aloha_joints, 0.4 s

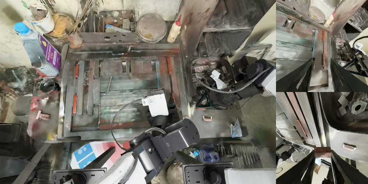R joints -12 106 72 -73 -25 -10, 271 -246 69, -17 47 -87, -14 -88 -45, 41. L joints -63 97 58 -5 -35 -63, 284 -78 131, 79 -26 -56, 4 -89 46, 45. Camera 194 29 605, 26 -2 -97, -4 -100 1
[-1.092, 1.688, 1.008, -0.084, -0.618, -1.098, 0.46, -0.216, 1.850, 1.250, -1.270, -0.434, -0.183, 0.42]

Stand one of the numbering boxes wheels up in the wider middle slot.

[-1.200, 1.856, 1.037, 0.074, -0.877, -1.273, 0.45, -0.018, 2.032, 1.395, -1.188, -0.926, 0.494, 0.00]
